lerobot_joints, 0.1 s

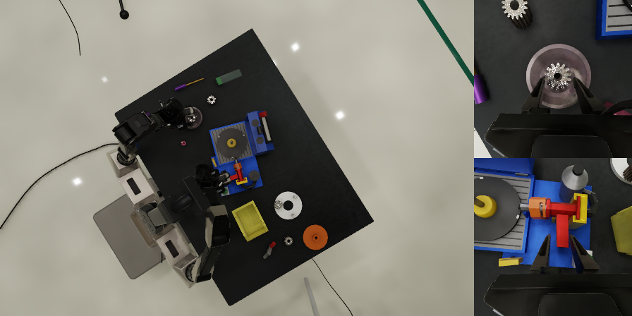R joints 63 117 -83 16 -70 52, 331 -23 57, 69 -16 -71, -20 -98 3, 38. L joints 10 82 -27 -23 -23 21, 323 335 34, 52 -19 -83, -35 -94 0, 58. Camera 382 -31 1459, 3 5 -100, 85 -52 0
{"right_j1.pos": 63.1, "right_j2.pos": 117.4, "right_j3.pos": -82.6, "right_j4.pos": 16.3, "right_j5.pos": -69.7, "right_j6.pos": 52.3, "right_grip.pos": 38, "left_j1.pos": 9.7, "left_j2.pos": 81.8, "left_j3.pos": -27.2, "left_j4.pos": -23.4, "left_j5.pos": -22.8, "left_j6.pos": 21.0, "left_grip.pos": 58}

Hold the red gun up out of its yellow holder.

{"right_j1.pos": 60.7, "right_j2.pos": 117.6, "right_j3.pos": -80.5, "right_j4.pos": 10.2, "right_j5.pos": -68.7, "right_j6.pos": 48.5, "right_grip.pos": 38, "left_j1.pos": 11.0, "left_j2.pos": 79.2, "left_j3.pos": -28.4, "left_j4.pos": -20.8, "left_j5.pos": -24.2, "left_j6.pos": 21.9, "left_grip.pos": 57}
